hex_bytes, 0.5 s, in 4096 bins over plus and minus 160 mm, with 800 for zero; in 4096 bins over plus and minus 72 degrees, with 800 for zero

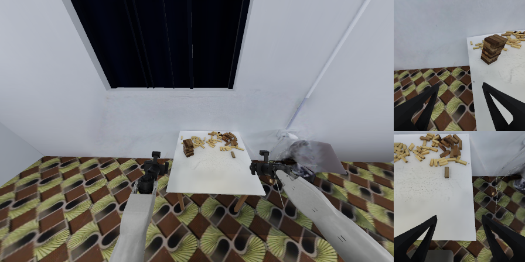R 387 609 410, 1 77 64, 100 0 -2, 89. L -237 582 430, -7 46 89, 99 15 0, 89. Base. Camera 769, 0 61 79, 100 0 0

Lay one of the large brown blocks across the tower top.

80080080080080080002C800800800800800800033934844800
